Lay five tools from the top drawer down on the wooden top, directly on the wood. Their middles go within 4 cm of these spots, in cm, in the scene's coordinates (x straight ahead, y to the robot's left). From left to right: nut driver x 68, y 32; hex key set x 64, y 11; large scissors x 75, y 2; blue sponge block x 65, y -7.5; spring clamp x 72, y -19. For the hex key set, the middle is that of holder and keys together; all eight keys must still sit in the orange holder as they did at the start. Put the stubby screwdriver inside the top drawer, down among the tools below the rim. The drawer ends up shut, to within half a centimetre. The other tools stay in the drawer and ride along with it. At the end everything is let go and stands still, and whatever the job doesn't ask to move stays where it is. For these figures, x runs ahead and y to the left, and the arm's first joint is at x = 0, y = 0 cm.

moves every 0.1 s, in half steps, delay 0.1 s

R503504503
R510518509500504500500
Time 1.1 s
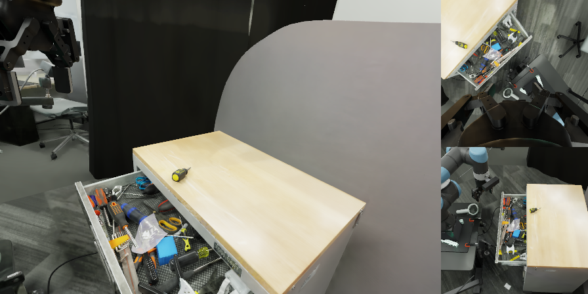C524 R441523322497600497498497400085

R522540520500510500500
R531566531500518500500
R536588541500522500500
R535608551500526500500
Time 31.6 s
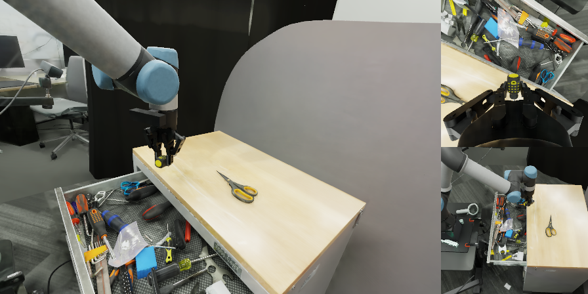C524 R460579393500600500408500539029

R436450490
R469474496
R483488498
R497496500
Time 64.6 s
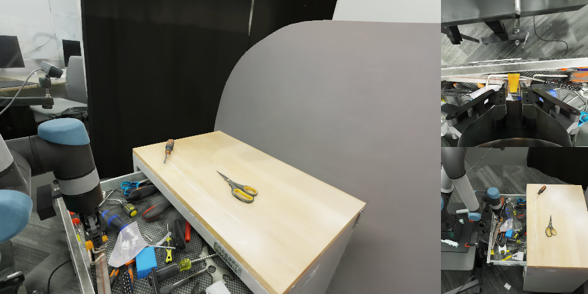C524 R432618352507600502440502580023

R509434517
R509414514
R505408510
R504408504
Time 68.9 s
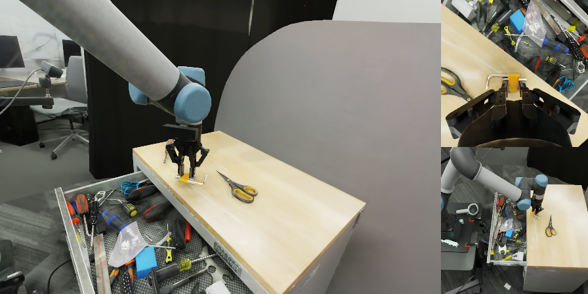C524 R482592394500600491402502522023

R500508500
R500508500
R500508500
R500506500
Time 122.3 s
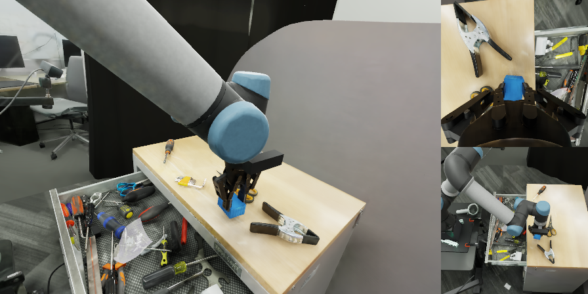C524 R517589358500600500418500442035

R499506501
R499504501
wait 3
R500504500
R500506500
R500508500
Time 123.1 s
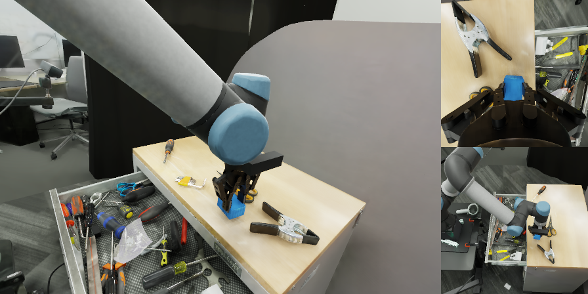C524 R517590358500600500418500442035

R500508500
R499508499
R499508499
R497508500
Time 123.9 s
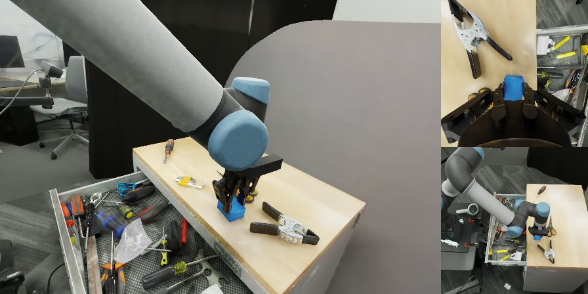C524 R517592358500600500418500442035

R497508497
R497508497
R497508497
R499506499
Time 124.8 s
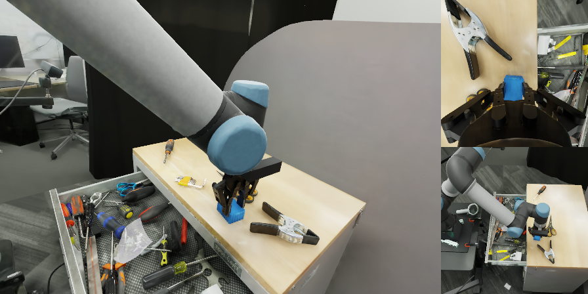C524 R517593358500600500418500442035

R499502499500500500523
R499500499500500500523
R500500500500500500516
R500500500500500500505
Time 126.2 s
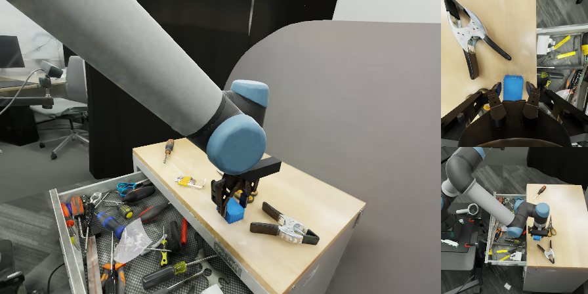C524 R517590358500600499418500442058

R476448479500500500465
R472464475500500500460
R473468479501500499460
R485484487500500500473
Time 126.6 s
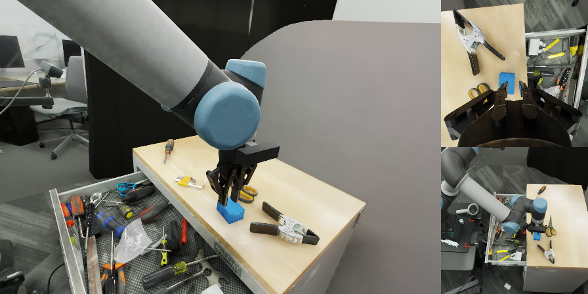C524 R512583354500600499418500442014

R494490492500500500486
hold
hold
hold
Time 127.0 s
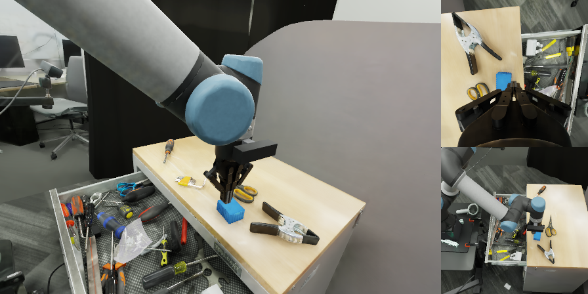C524 R511582353500600499418500442001

hold
R498502493
R487514475
R472532448
R455548419501498499499
R435558398501496499499
R416564384500494500499
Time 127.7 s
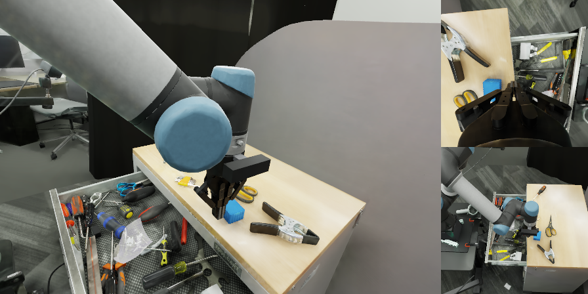C524 R504589341500600500419500441001

R396566379
R378566379500494500499
R361560385
R350554394501494499499
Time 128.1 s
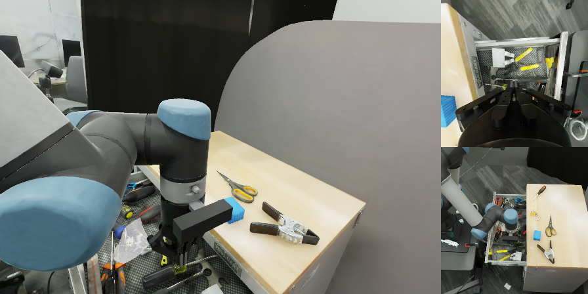C524 R483601319500600499421500438001

R347544410
R353534427500494500499
R364524444
R383516459
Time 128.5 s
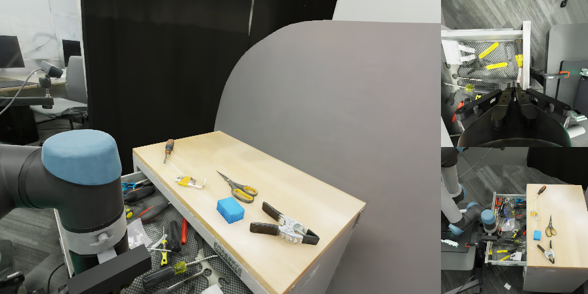C524 R456608305500600500423499436001

R409510472501498499499
R444504484
R476502494
R494500500
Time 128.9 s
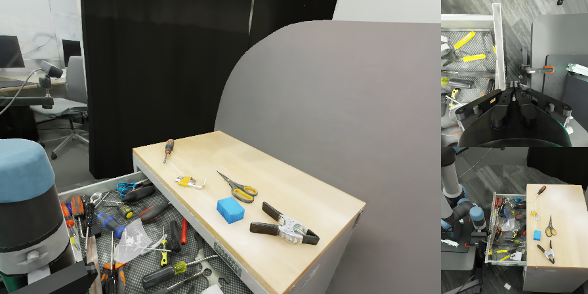C524 R444609301500600500424500436001

hold
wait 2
R510500509
R536500535500500497499
R568500577503500494499
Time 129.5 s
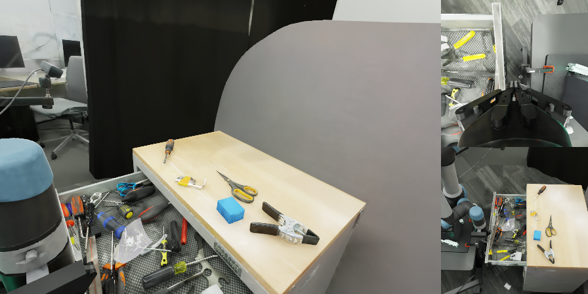C524 R446609303501600500423501436001

R590500627502500491499
R594500674505500491499
R579502711507500490499
R551504730509500490499
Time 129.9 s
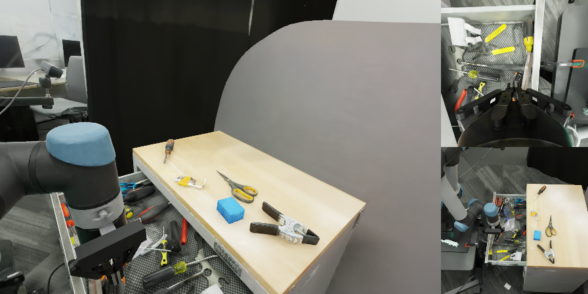C524 R462609330507600503424507436001

R523504725510498492499
R500504691510498495499
R489504628507500498499
R489504560
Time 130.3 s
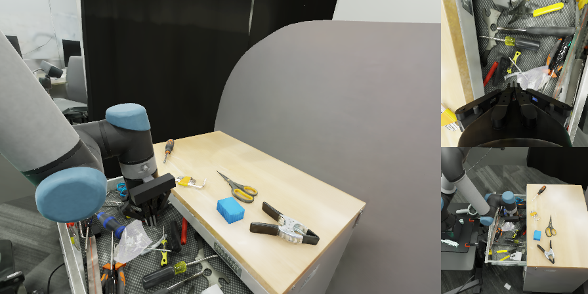C524 R464609365511599509424514436001

R495502517
R497502503
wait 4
R500514500
R500524500
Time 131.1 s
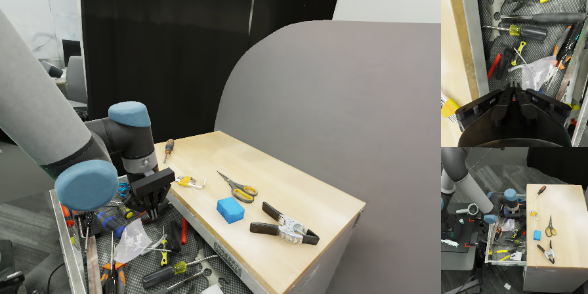C524 R464610367511599509424514436001

R500532500
R500528500
R500526500
R500522500
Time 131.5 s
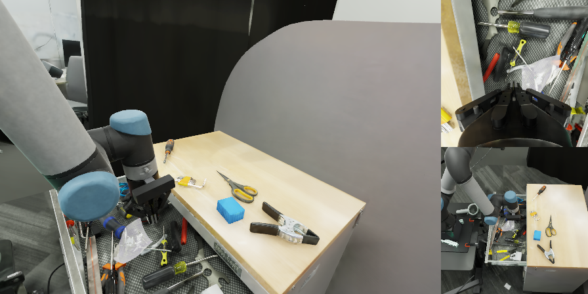C524 R464615367511599509424514436001

R499520501
R499518501
R501516501
R501514501
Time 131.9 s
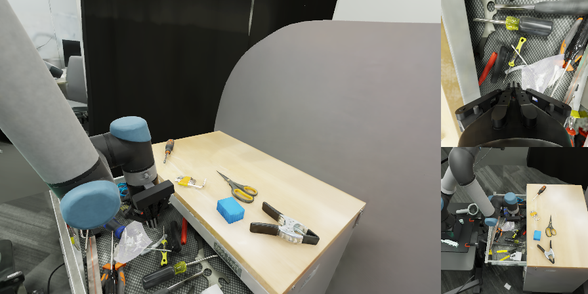C524 R463619367511599509424514436001

R501512501
R500512500
R501510499
R501508499
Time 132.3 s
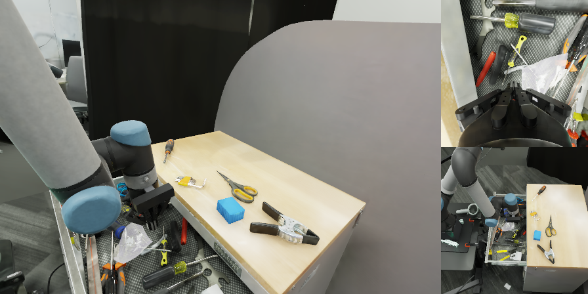C524 R463621367511599509424514436001

R503508500
R503508500
R503508500
R501506499
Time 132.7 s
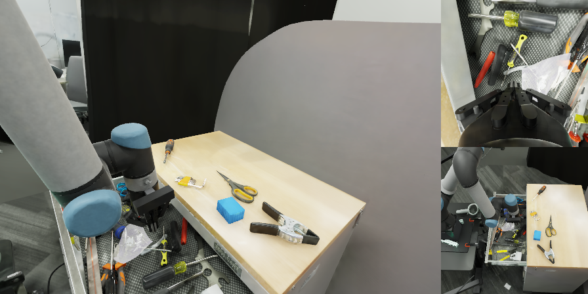C524 R463623367511599509424514436001

R501506499
R501506499
R501506499
R501506499
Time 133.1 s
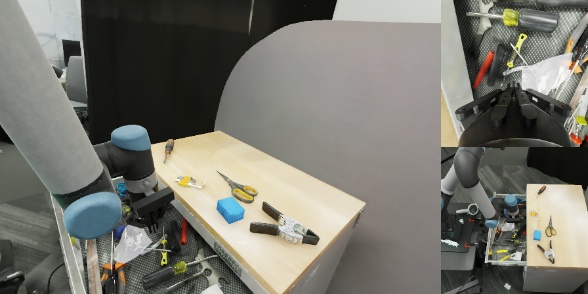C524 R463624367511599509424514436001

R501504499
R503504500
R503504500
R503506500
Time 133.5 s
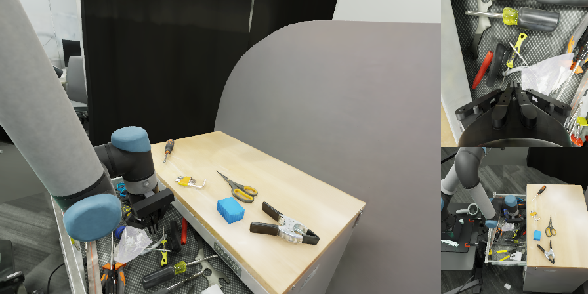C524 R463624367511599509424514436001

R501506499
R501504499
hold
hold
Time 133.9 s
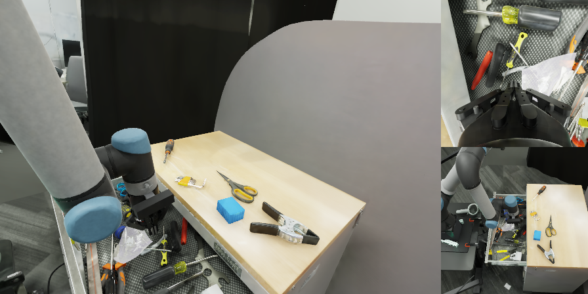C524 R463625367511599509424514436001

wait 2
R499502499
R497502497
R497502494
R497500494
R497500494
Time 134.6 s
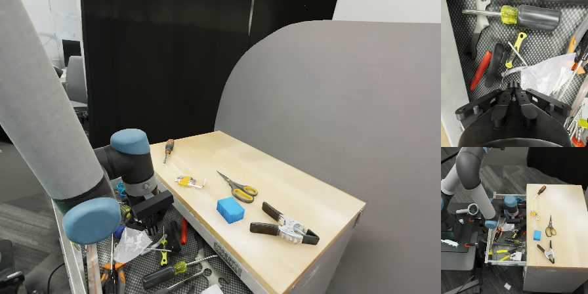C524 R463626366511599509424514436001

R496498496
R496498496
R497498497
R498498496
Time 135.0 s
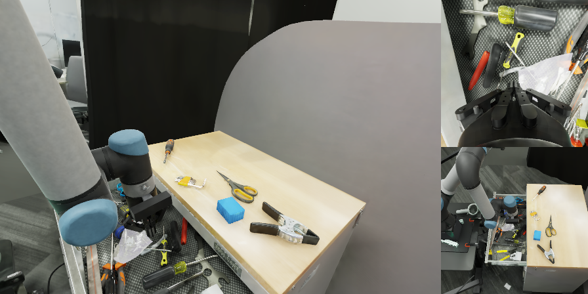C524 R462626365511599509424514436001

R498496496
R497496494
R497496497
R498498496
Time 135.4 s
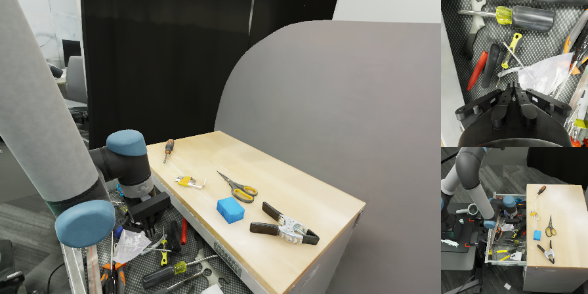C524 R461626365511599509424514436001

R500496497
R498496496
R497496497
R497498497
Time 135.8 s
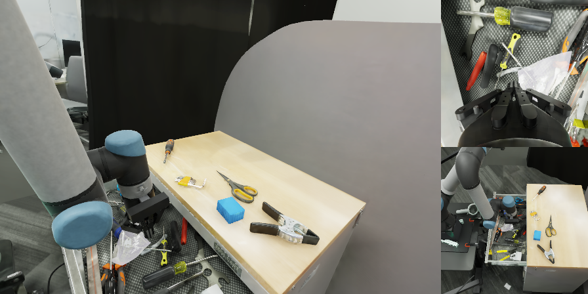C524 R461626364511599509424514436001

R498496496
R498496496
R498496496
R497496497
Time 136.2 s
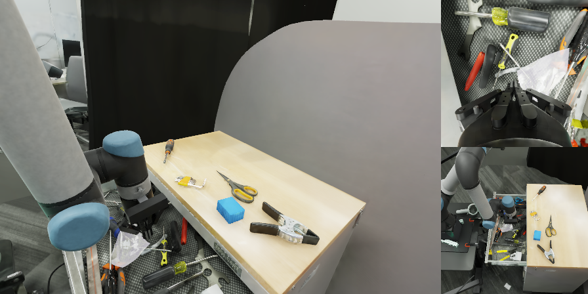C524 R460626363511599509424514436001

R497496497
R498496496
R500496497
R498496496
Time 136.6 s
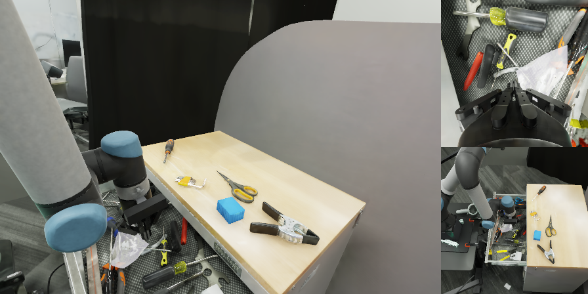C524 R459626363511599509424514436001

R497496497
R497496497
R500496497
R500496497
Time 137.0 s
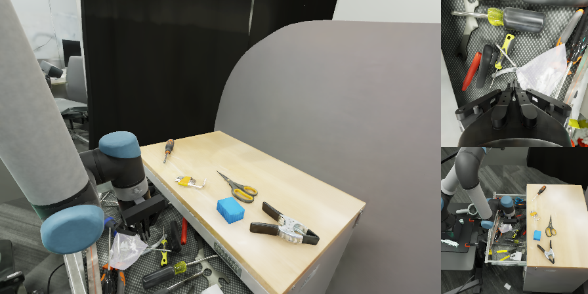C524 R459626362511599509424514436001

R501496499
R500496500
R501496501
R501496501
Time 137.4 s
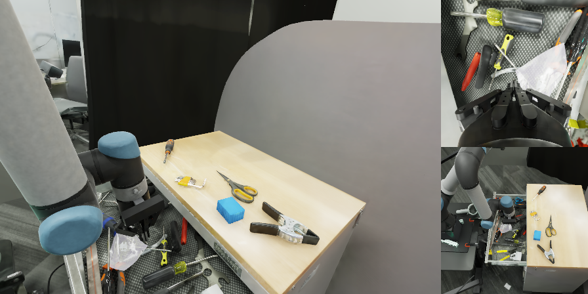C524 R458626362511599509424514436001

R501496501
hold
hold
hold
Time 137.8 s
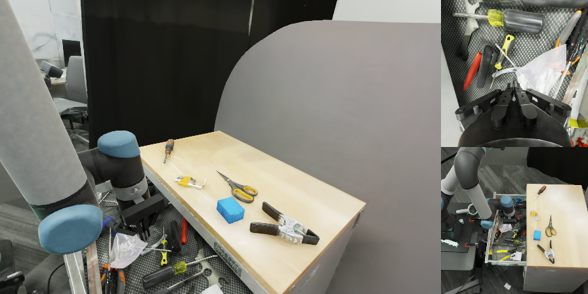C524 R459625362511599509424514436001

hold
R504494504
R509486508
R509440508
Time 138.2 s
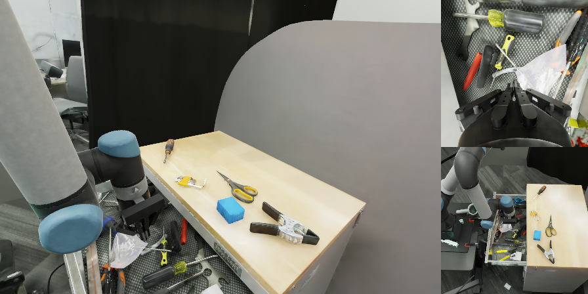C524 R459624362511599509424514436001

R506398505
R503406503
R501446501
R499488501
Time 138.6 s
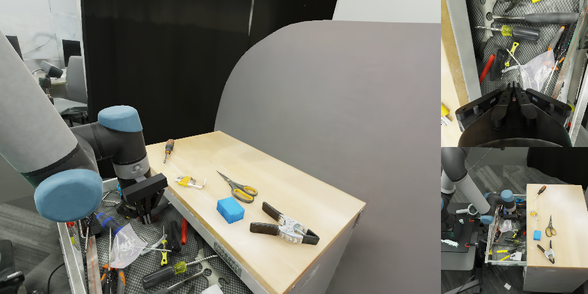C524 R460611363511599509424514436001

R499494501
hold
hold
R502500483
R507500436496498502499
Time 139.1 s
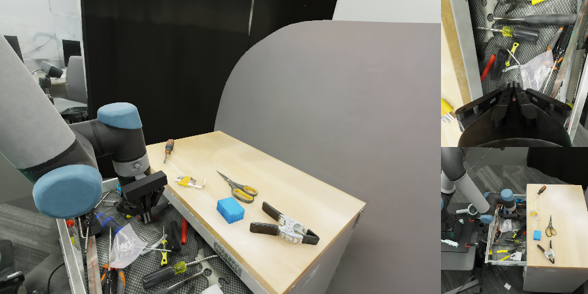C524 R460610363511599509424514436001

R509498371492500503499
R501496317489500506499
R479496287490502508499
R454496286492500509499
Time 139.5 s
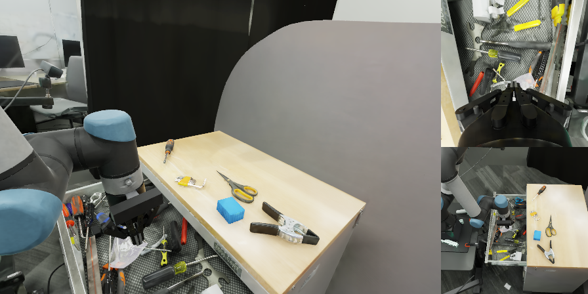C524 R460610335507600504424508436001

R432498307493500510499
R421498343493500510499
R426500385498500509499
R448500432
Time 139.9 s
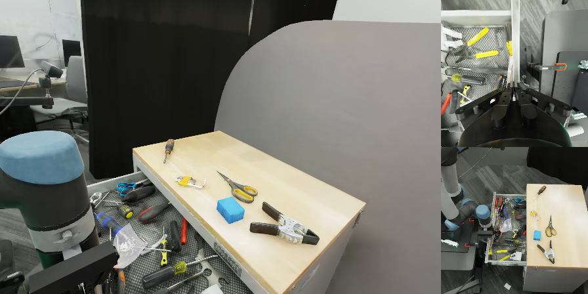C524 R446609305501600500423501436001

R476500470
R495500493
hold
hold
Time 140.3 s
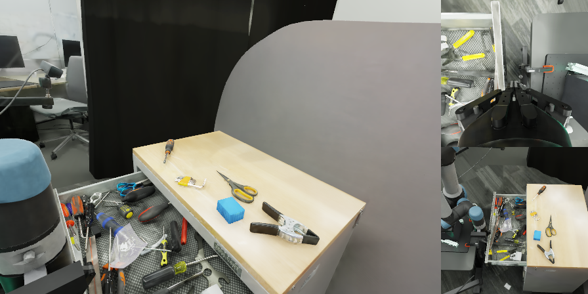C524 R444609301500600501424501436001

hold
R501512499
R501524499
R499534499
R499534499
R499534499
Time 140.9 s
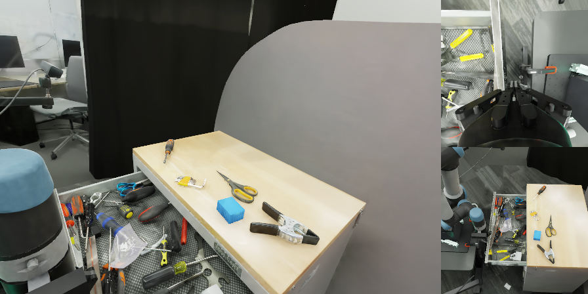C524 R444614301501600501424501436001

R499528499
R503516503
R507504507
R509500508
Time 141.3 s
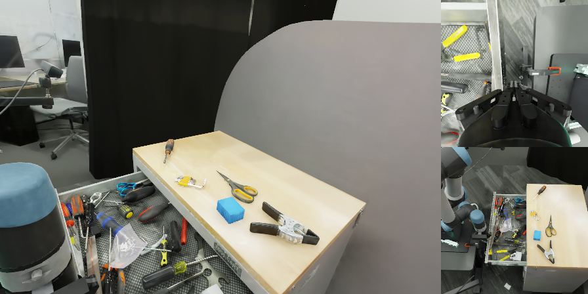C524 R444617301500600501423501436001

R507500507
R506500505
R506500505
R506500505
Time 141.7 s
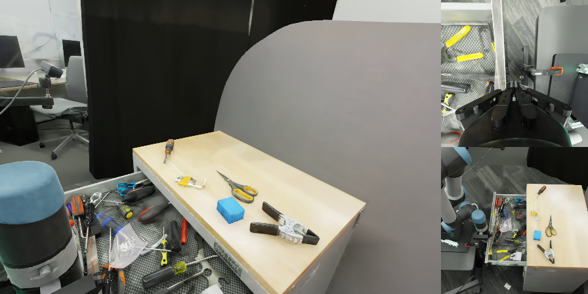C524 R446617302500600501423501436001

R507500507
R509500508
R510498509
R512498511
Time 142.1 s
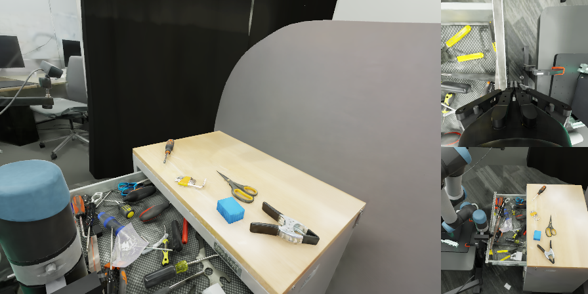C524 R447617303500600500423500436001

R515498513
R521500519
R525498523
R528498523
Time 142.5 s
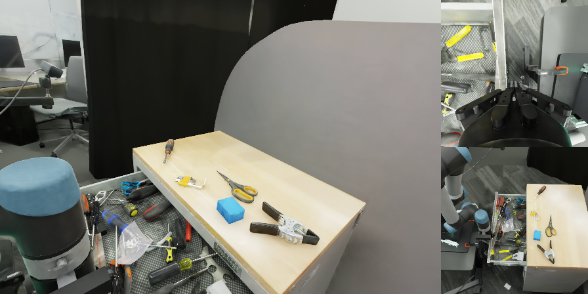C524 R450617306500600500423500436001

R527498524
R519500517
R521500519501500499499
R521500519504500496499
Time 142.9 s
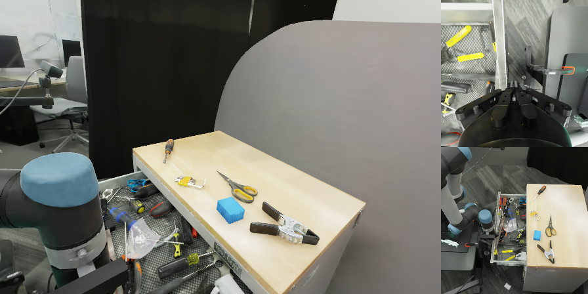C524 R453617309500600500423501436001

R528500525507500493499
R528500525508500491499
R530500527507500493499
R528500525507500493499
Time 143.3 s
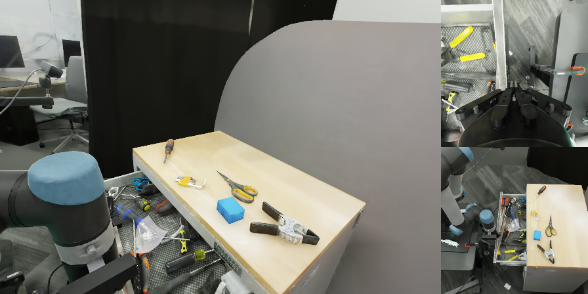C524 R458617313505600504423506436001

R527500524507498493499
R527500524508498491499
R528500525508500488499
R530500527508500488499
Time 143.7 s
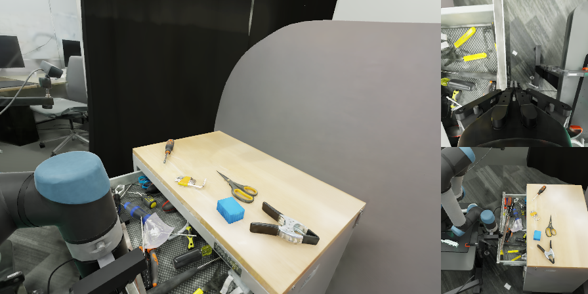C524 R462617317510599508424513436001

R530500527511500488499
R528500525509498490499
R528500525511500488499
R524500521508500491499
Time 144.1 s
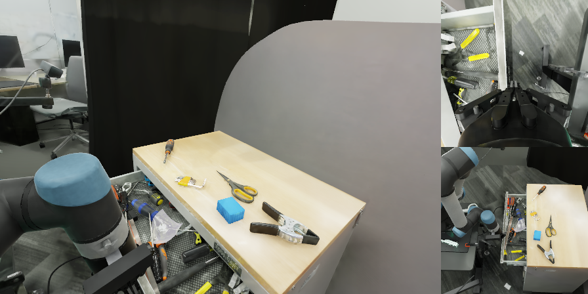C524 R467617321517598513425521437001

R525500523508500491499
R527500524508500491499
R531500525511500488499
R528500525511500488499
